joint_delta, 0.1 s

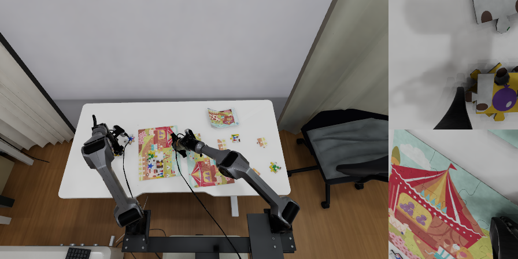R joints 50 156 -126 -3 34 108, 395 164 16, 31 36 -88, -75 -47 -46, 0. L joints 26 132 -85 -1 46 63, 376 488 23, -1 -1 -100, -59 -81 1, 59. Camera -142 33 1144, 50 2 -87, -1 -100 -2

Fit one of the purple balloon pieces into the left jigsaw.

R499507511505485498500 L502483504494501276498
